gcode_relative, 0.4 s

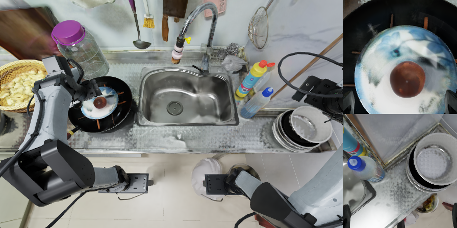R 216 -394 334, 45 -33 -83, -60 -80 0, 98. L 345 388 172, 44 24 -87, 47 -88 0, 86. Camera 4 8 709, 42 2 -91, 1 -100 -2

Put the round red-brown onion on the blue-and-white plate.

T1 G91 G1 X0.0 Y0.0 Z0.0 A0.0 B0.0 C0.0 S98.2
T2 G91 G1 X-32.8 Y38.8 Z24.6 A-0.4 B1.3 C6.5 S86.4
